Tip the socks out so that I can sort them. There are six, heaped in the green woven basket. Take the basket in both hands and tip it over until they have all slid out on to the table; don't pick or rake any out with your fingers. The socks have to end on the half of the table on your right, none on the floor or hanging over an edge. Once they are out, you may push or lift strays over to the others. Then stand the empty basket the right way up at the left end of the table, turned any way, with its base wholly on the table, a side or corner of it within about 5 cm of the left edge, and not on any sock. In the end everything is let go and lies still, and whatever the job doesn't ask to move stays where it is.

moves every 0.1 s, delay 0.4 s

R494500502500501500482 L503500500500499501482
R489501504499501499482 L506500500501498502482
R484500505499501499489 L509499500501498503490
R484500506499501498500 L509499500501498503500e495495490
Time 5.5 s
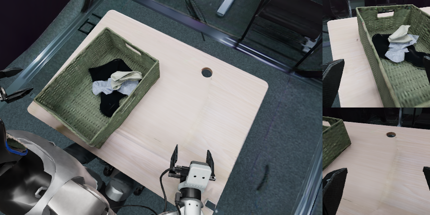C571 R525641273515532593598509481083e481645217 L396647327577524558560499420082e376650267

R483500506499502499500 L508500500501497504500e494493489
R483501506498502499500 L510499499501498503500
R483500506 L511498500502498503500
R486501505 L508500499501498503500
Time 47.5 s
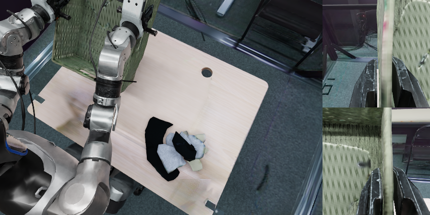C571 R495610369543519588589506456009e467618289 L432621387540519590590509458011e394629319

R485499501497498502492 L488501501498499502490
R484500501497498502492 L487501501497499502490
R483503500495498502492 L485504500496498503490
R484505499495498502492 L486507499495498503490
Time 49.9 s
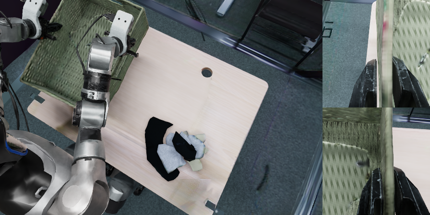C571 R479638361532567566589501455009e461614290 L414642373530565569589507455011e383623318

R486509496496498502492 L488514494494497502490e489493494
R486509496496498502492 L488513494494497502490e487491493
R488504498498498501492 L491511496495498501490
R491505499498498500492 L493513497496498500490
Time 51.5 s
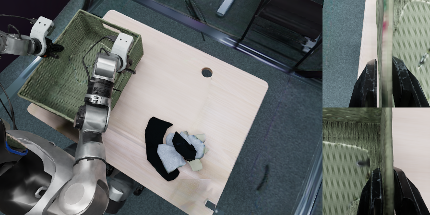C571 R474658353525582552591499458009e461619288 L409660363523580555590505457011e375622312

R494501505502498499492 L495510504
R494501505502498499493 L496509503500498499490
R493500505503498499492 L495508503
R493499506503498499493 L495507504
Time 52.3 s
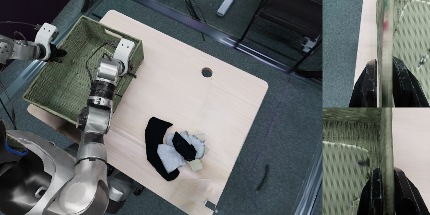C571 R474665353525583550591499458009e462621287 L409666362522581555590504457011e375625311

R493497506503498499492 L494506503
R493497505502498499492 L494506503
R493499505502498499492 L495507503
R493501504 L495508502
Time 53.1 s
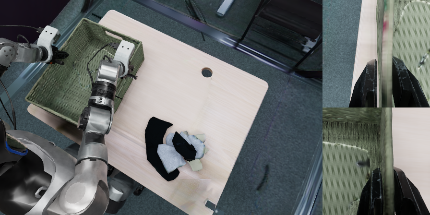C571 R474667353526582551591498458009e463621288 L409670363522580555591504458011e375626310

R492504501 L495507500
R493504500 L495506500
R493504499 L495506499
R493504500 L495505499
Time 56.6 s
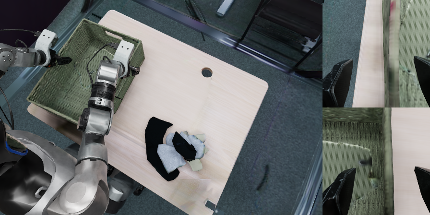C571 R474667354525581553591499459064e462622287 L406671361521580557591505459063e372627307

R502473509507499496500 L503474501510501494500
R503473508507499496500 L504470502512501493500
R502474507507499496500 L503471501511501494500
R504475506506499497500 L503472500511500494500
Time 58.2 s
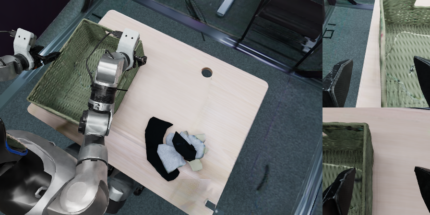C571 R482650355529572563591500459064e462623287 L405654357531555577592504460063e362628294

R499496502 L501497501
R499498501
R499498501
hold
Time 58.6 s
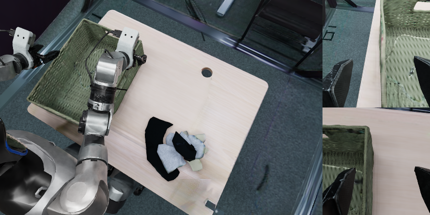C571 R482649356529571564591499459064e462623287 L405653358532553579592504461063e362628294

hold
hold
hold
hold
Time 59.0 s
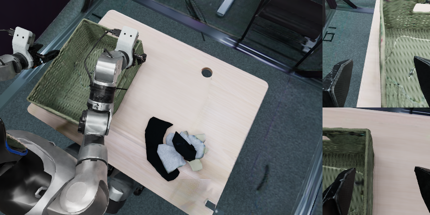C571 R481648356530570565591499459064e462623287 L406652358532553579592504460063e362628294

hold
hold
hold
hold
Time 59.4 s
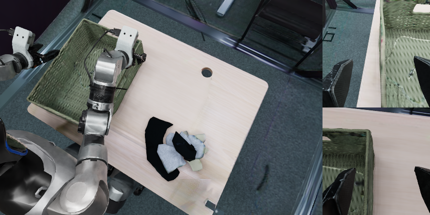C571 R481648356530570565591499459064e462623287 L406652358532553579592504461063e362628294

hold
hold
hold
hold
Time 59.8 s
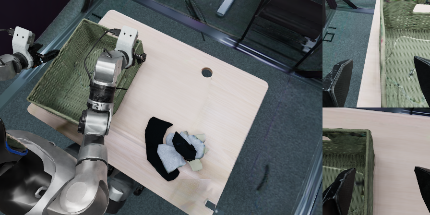C571 R481648356530570565591499459064e462623287 L406652358532553579592504461063e362628294

hold
hold
hold
hold
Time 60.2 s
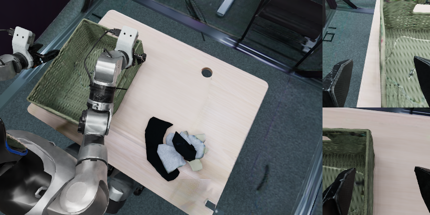C571 R481648356530570565591499459064e462623287 L406652358532553579592504461063e362628294

done
